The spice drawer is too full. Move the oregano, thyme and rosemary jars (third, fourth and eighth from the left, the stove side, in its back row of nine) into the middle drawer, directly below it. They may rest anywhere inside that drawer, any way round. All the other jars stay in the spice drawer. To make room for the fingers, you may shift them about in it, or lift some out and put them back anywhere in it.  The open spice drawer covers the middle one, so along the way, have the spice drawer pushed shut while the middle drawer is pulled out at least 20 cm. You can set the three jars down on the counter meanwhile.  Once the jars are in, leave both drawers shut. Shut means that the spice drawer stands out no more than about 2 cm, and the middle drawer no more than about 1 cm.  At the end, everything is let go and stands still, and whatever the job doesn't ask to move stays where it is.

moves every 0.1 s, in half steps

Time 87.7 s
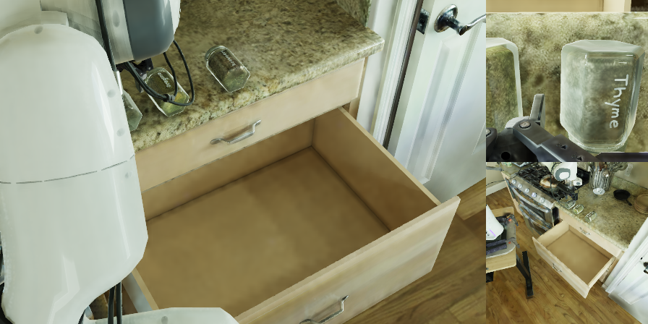C548 R443702468501600497414499450088e461580366

R497532505506504500500
R497530505506504500500
R497528503504504501500
R497528503504504501500
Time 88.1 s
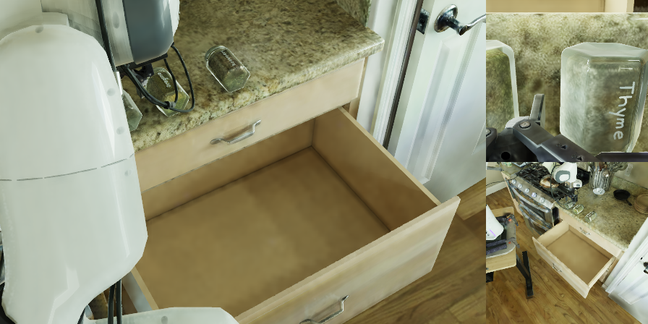C548 R443706468501600497414499450088e460581368

R497528505505504503500
R498528507507504502500
R498528507507504502500
R497522505505504503500
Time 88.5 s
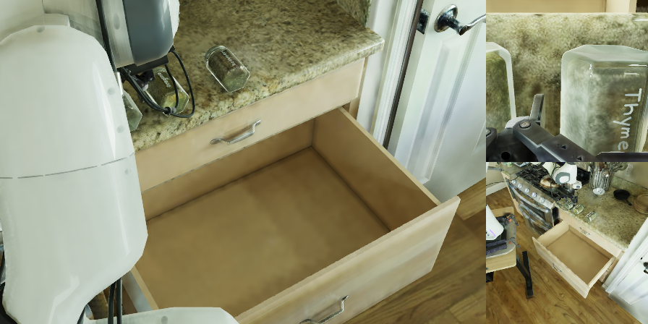C548 R443709468501600498414500450088e460582369

R497516505504504501500
R497510505504504501500
R497508505505504503500
R498508507505504503500
R497508505505504503500
R497508505505504503500
R497508505505504503500
R497508505505504503500
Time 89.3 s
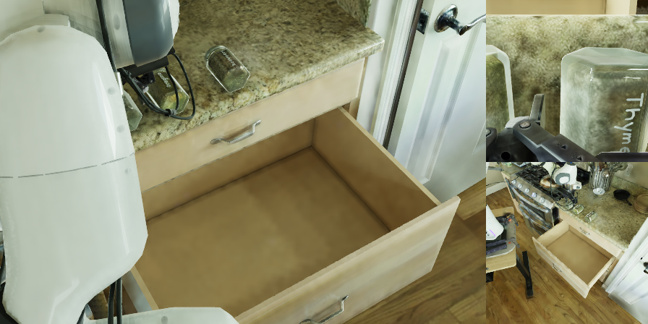C548 R443709468501600498414500450088e460583369

R497508505505504503500
R497508503504504501500
R498506499
R497504497
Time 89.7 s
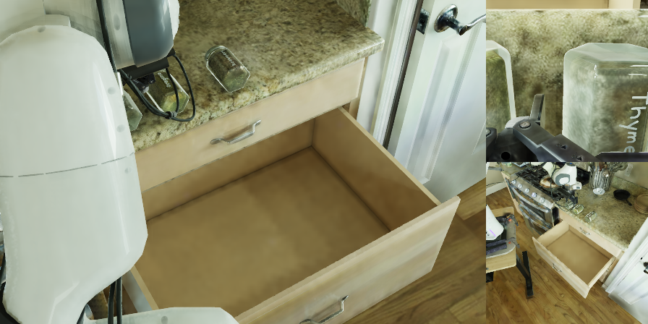C548 R443710469501600500413500450088e460583369

hold
hold
hold
R497500497
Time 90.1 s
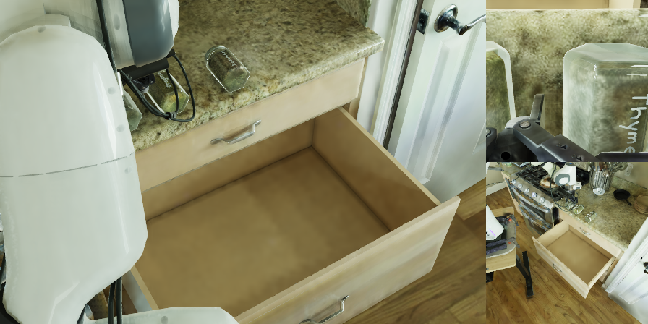C548 R443711469501600500413500450088e460583369

R497498497
hold
hold
hold
hold
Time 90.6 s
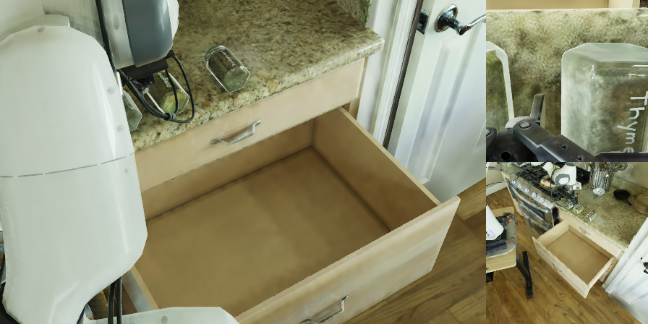C548 R443711469501600500413500451088e460583369

R499498498501502502460
R499498498501500502460
R501498496500500500460
R501498496500500500460
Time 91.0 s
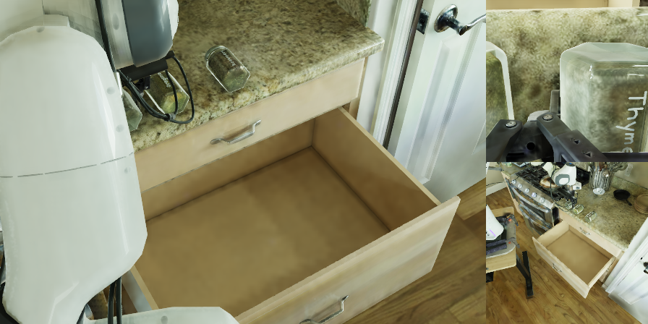C548 R442711469500600500413500451066e460583369

R501496496500500500460
R501496496500500500460
R501496496500500500460
R501496496
R501496496
R501496496
R501496496
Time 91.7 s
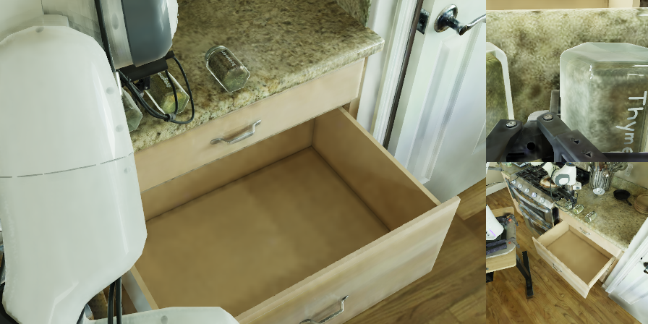C548 R443711469500600500413501451066e460583369

R502470493
R502442493
R517428472
R530422452
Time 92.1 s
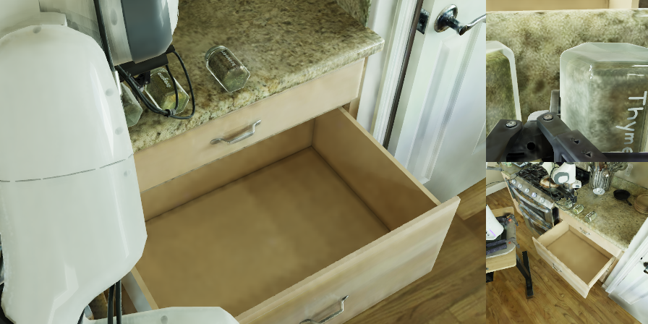C548 R444706468500600502412501452066e460580366

R544444428
R552464411496496501490
R555482406496494501490
R542490428499494502490
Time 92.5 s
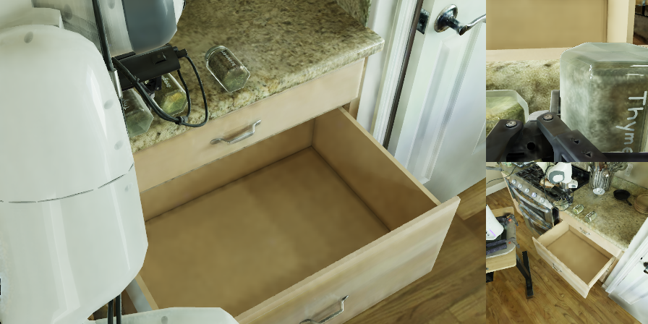C548 R451702457502600500412501453066e463571359

R543494432501494504490
R544496434501492504490
R551496428501492504490
R540492443502492501490
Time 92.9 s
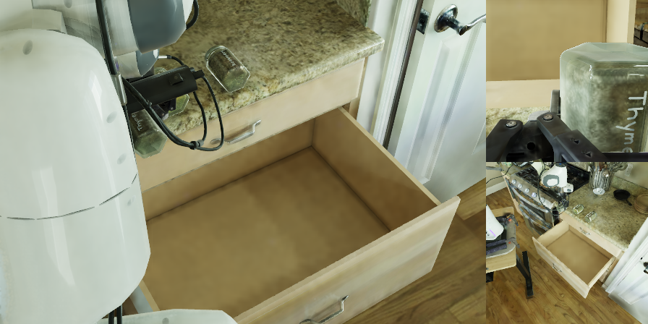C548 R458704446501600499412500452066e465567354

R539502446502492501490
R537514446503492503490
R540528443503492503490
R534522457502492501490
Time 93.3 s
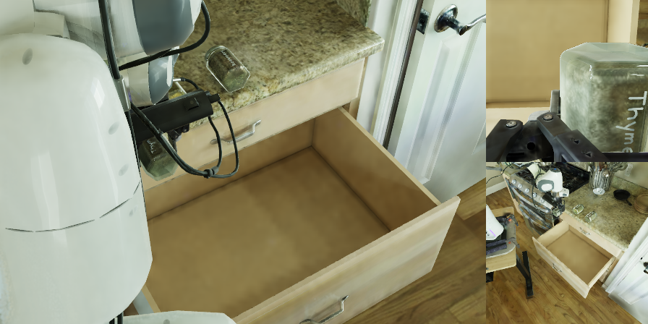C548 R464708436501600499413500452066e467564351

R528534467502494501490
R525544477502494501490
R524558481503494503490
R518552491503494503490
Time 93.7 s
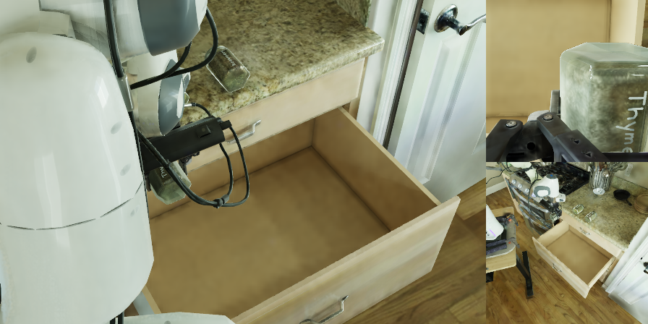C548 R468716429501600499412500452066e468565352

R516564500502494501490
R510574507502494501490
R509586510502492501490
R506574513501492504490
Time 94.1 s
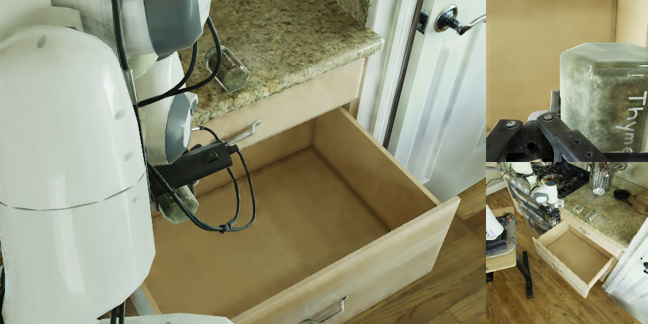C548 R471726426502600499413501451066e469570358

R506578513501494504490
R504582515501494504490
R505592517501494504490
R500578523501494504490
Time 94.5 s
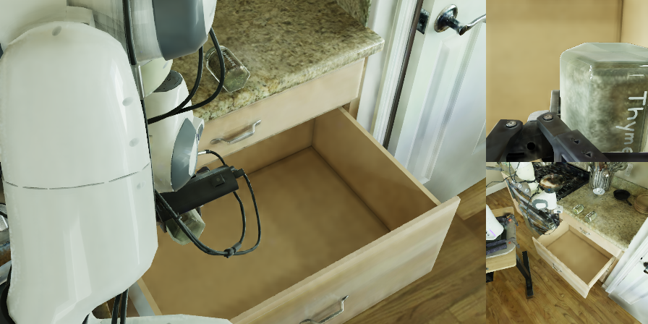C548 R473737422502600499413502451066e469576365

R499584525502494506490
R497588528504494505490
R499598525504494505490
R497584526502494506490
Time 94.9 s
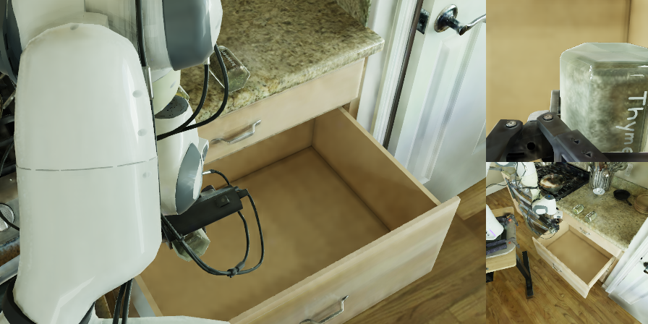C548 R475748421503600499413502451066e470585371

R495588526502496506490
R493594529502496506490
R493602527502496506490
R491588527502496506490
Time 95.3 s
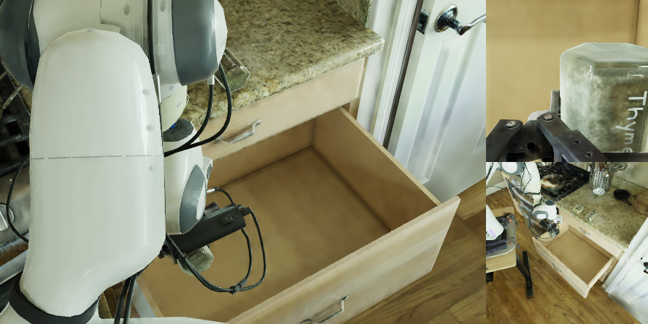C548 R476760420503600499413502451066e471595377

R491594527502496506490
R489598528504496505490
R489608528504496507490
R487592528502496508490e526592528
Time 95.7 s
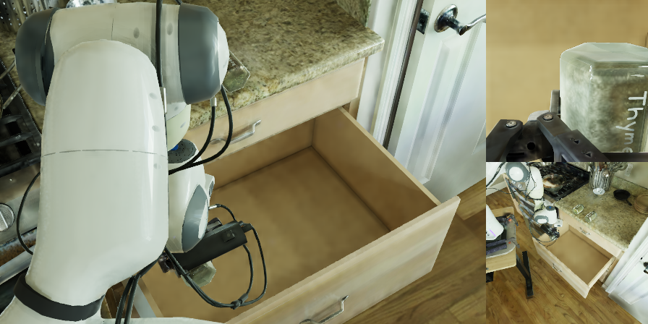C548 R477771420503600499413502451066e471605381

R487598528502496508490
R486602531502496508490
R486610531504494507490
R483594528504494505490
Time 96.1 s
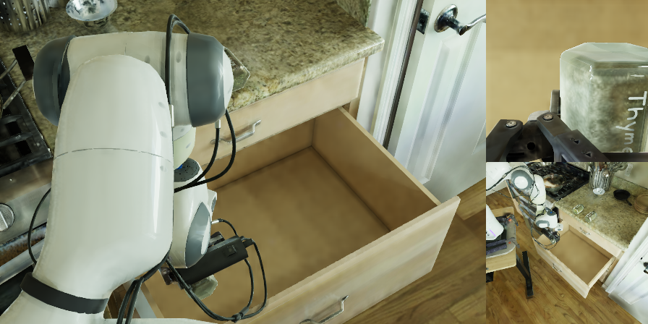C548 R478783420503600499413502451066e472617384

R484600525504494505490
R482604526502494506490
R482612526502494508490
R482596526502496508490
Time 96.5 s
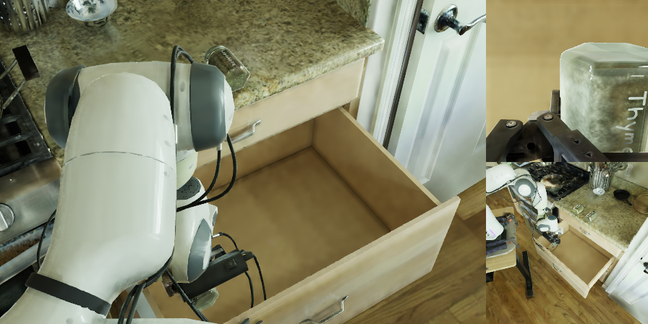C548 R478795420503600499413502451066e472628385

R482598524502496508490
R484594523502496508490
R484588523502496508490
R483582521502496506490
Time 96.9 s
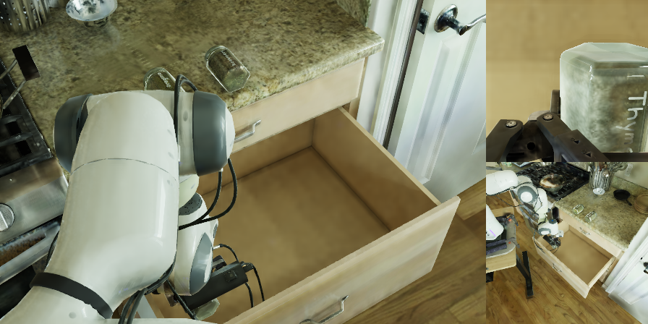C548 R478805421503600499413502450066e472639385

R483574519502496506490
R484566517502496506490
R483550515500496506490
R483544513500496506490
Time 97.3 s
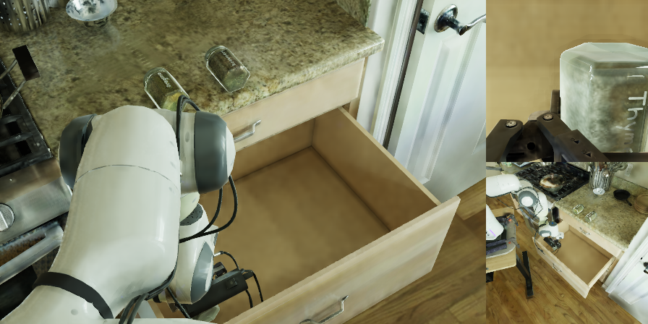C548 R478812422503600500413503450066e472646384

R483540513500496506490
R482540511498496507490
R484540509498496507490
R483542507498496507490
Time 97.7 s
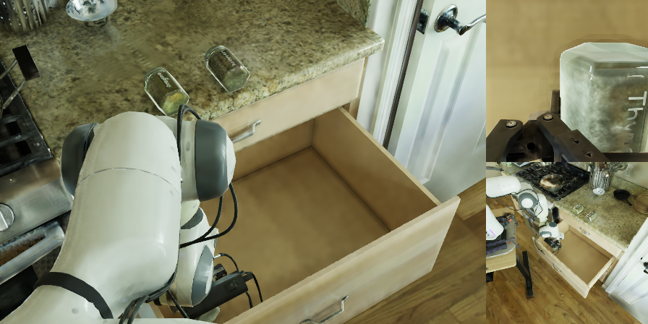C548 R477814423503600501413503450066e472649384

R483540505498496507490
R485534504498498507490
R485528504496498507490
R483522507496498507490
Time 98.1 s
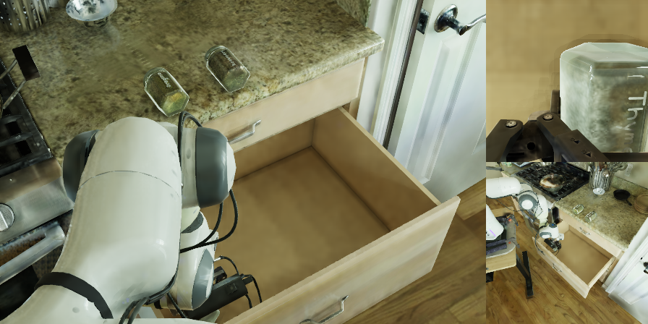C548 R477817423503600502413503450066e472651383

R483520507496498507490
R485518504496498507490
R484520502496498507490
R484520500496498507490
R484520502496498507490
R484518502496498507490
R484518502496498507490
R484518502496498507490
R484518502496498507490
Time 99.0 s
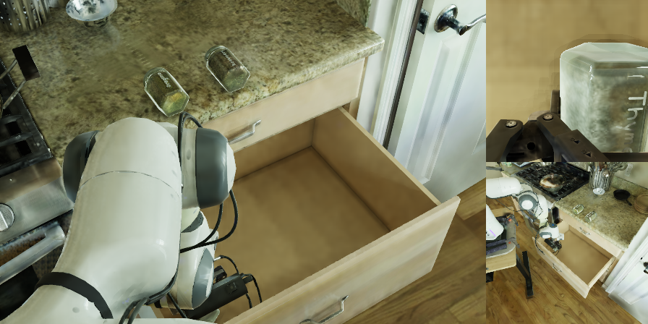C548 R477817423503600501413503450066e472651383

R484518502496498507490
R488516501497498505490
R492512502
R496508501
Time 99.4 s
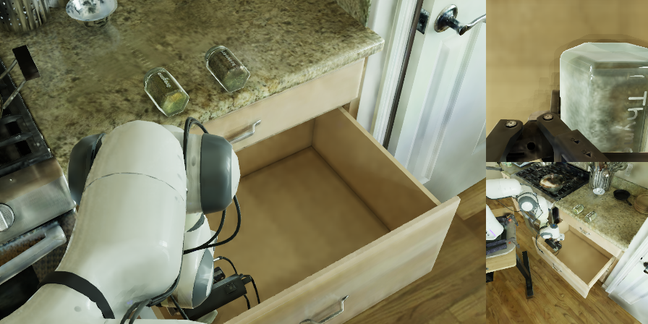C548 R476818423501600500414501450066e473653382

R496506501
R496504499
hold
R498502499
R497502497
R497502497
R497502497
R497502497
R497502497
R497502497
R497502497
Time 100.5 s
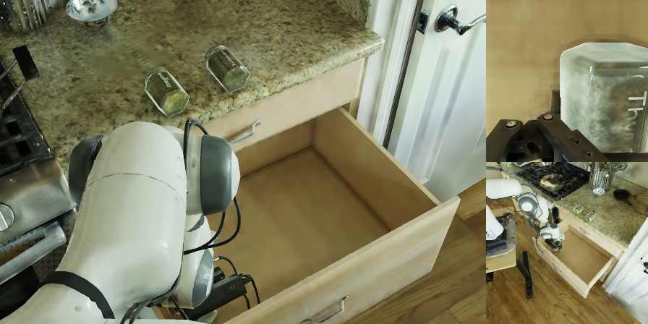C548 R476819423501600500414501449066e473653382

R498502499498500501514
R498502499498500501514
R497502497498500501514
R499502498500500500508
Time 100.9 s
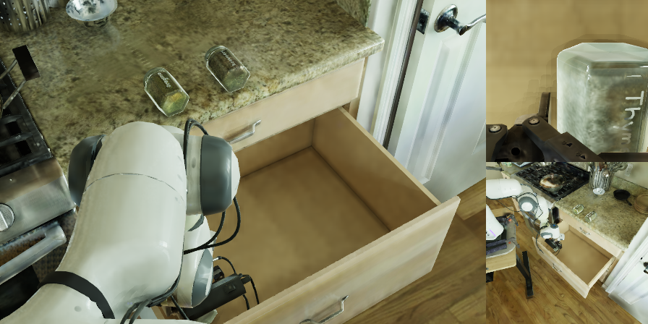C548 R475819423500600500414500449080e473653382

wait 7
R502468501
R502434501
R503386503
R502346499
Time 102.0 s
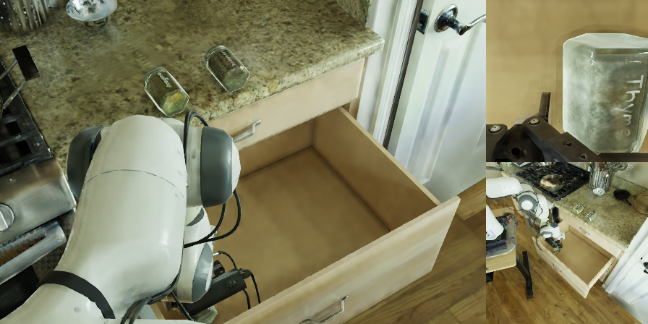C548 R476813425500600501414501449080e474648383

R504318501
R504352491
R504348486
R506346486
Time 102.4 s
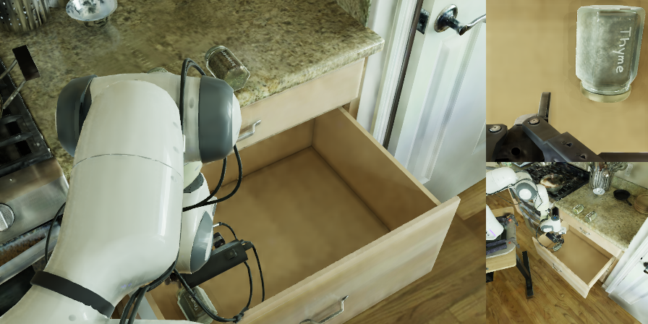C548 R476794430500600503414502449080e474629385

R508332492494500502500
R510318497494500500500
R507356490494500500500
R507354488494500500500
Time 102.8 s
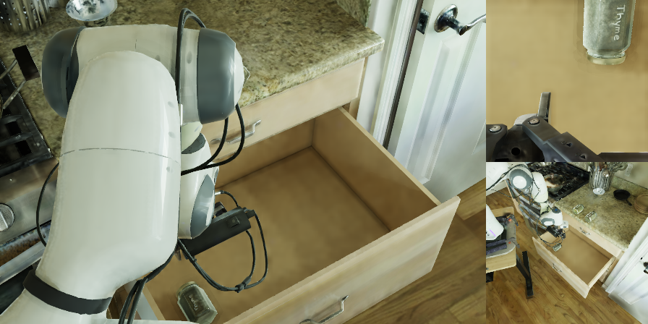C548 R477773434500600503414501449080e475610383

R507352488494500500500
R511338495494500500500
R513322501
R515314502
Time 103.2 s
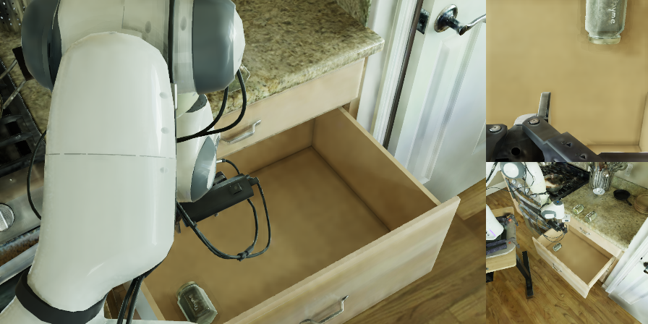C548 R478754438499600502414500449080e475595377

R510360491
R509362489
R507362490
R507346502
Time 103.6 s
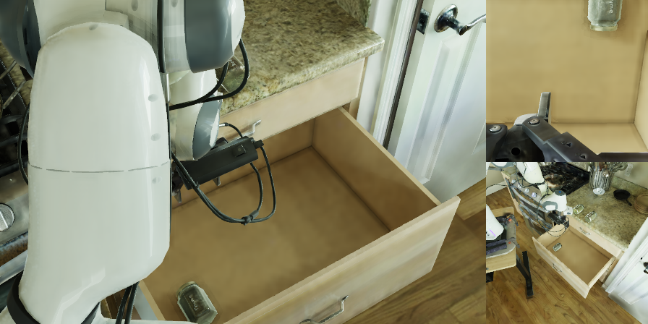C548 R480734442499600501414500449080e475581368

R506332513
R502326522
R498326530
R488338547
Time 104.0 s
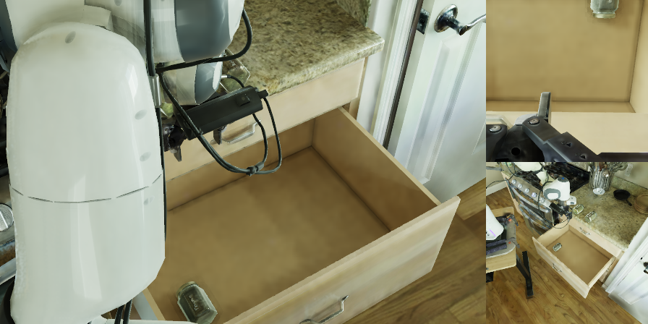C548 R481710448499600501415500448080e475570359

R480348562
R470386571498506499500
R460418573497506497500
R457446576497506497500
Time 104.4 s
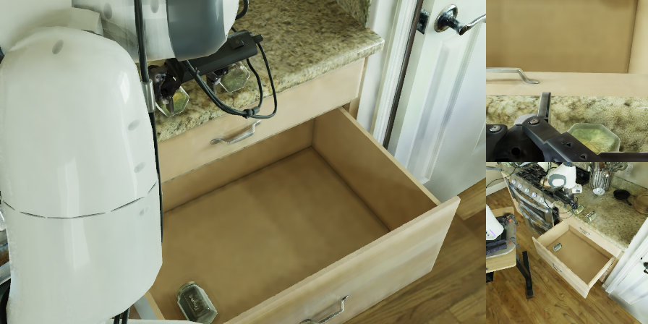C548 R478692458499600501415499448080e474567355

R463470560497506497500
R460488565497506497500
R457498570497506497500
R454502573498506499500
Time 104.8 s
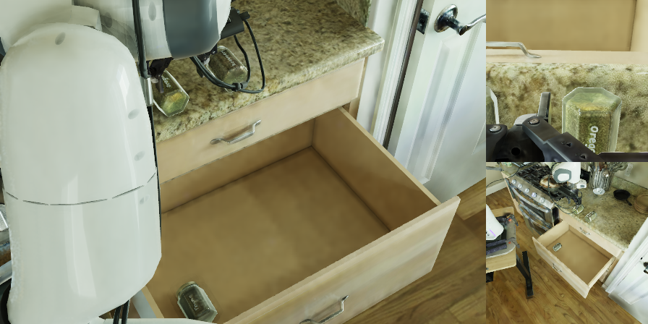C548 R473689467499600501415500448080e472571359

R455502571
R465502553
R469500544
R469500538
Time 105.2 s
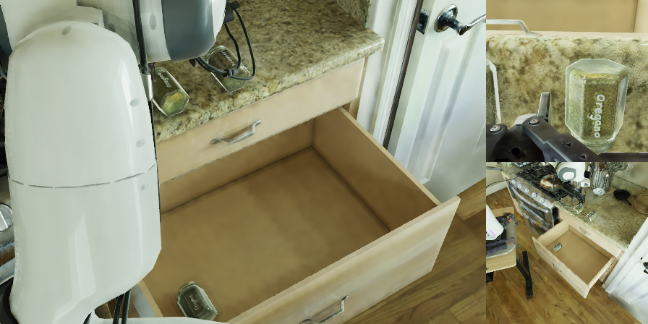C548 R469690475499600500415500448080e471576365

R470498533
R469498531
R470498527
R472498525
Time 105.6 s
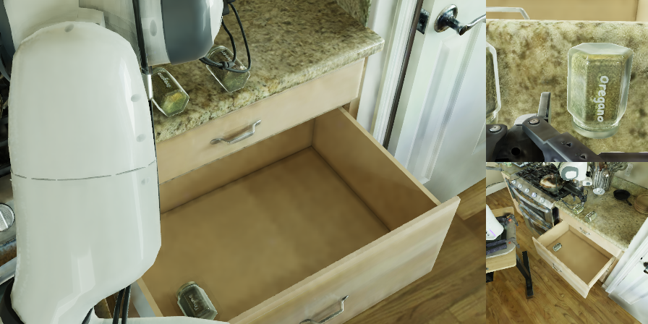C548 R467690479499600500415500448080e470579367

R473498522
R472498520
R474498518
R477498513
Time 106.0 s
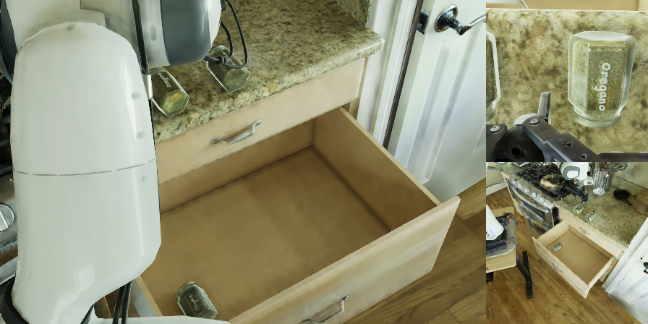C548 R466690481499600500415500448080e469581369

R479498508
R482498503
R484496500
R485496500
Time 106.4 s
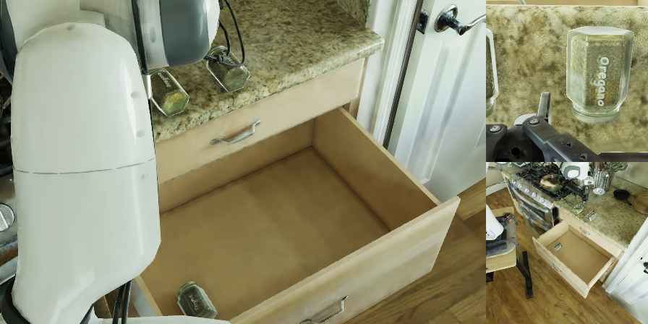C548 R465690482499600500414499449080e469582369

R487498499
R490498501
R490498501
R489498499
R491498498
R491498498
R491498498
R491498498
R491498498
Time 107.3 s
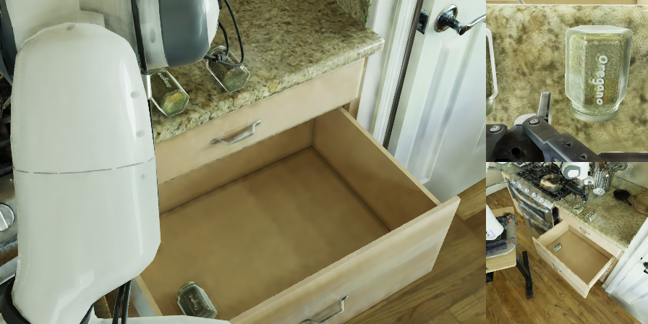C548 R465690482499600500414499449080e469582369

R491498498
R494500500
hold
hold
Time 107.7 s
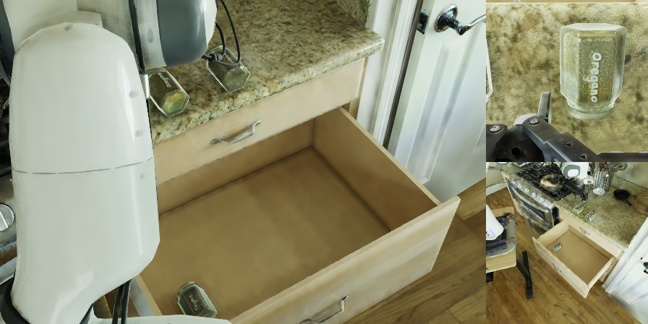C548 R463690482499600500414499450080e468582370

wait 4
R505524496499500498508
R505550495499500498508
R505568495502500499507
R503574497
